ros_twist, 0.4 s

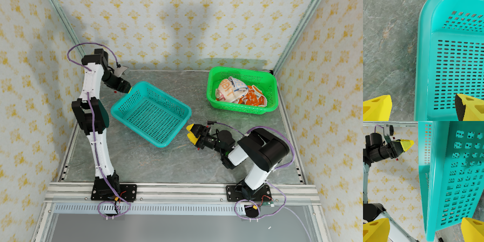R 254 -36 115, 50 86 -9, -3 -9 -100, 67. L 488 302 141, 19 -35 -92, -50 -84 22, 60. Camera -168 2 956, 50 0 -87, 0 -100 0

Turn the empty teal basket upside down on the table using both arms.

right_twist: {linear: {x: -0.017, y: 0.010, z: 0.000}, angular: {x: -0.02, y: 0.00, z: 0.00}}
right_gripper: {position: 0.068}
left_twist: {linear: {x: 0.001, y: 0.002, z: 0.001}, angular: {x: 0.00, y: -0.01, z: 0.00}}
left_gripper: {position: 0.060}
